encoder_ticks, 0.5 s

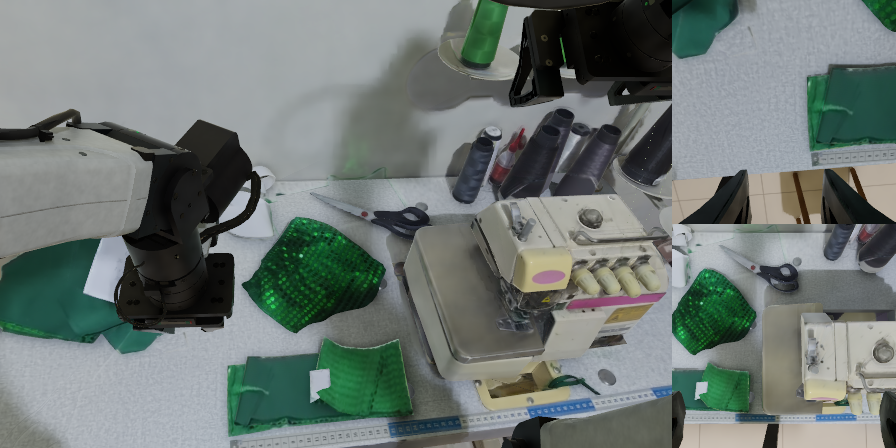R joints -13 76 99 -84 -6 -12, 273 -265 423, 50 0 -87, 0 -100 0, 98. L joints -32 84 51 -50 -3 -28, 226 91 166, 13 -2 -99, -7 -100 1, 37. Camera -81 28 656, 66 -18 -73, -15 -98 10
1901,2910,3171,1098,1974,1917,98,1684,3006,2627,1483,2011,1730,37

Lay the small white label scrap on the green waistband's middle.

1901,2910,3171,1098,1974,1917,98,1736,2952,2621,1453,2007,1795,37
